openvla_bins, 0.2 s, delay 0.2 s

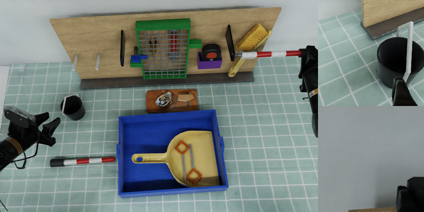R 414 -144 753, 6 -85 53, 3 53 85, 24. L -329 40 835, 41 -48 78, 89 39 -23, 36. Camera 858, -4 -45 -89

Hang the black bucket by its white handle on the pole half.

128 128 127 128 128 128 0 128 128 128 128 128 128 93
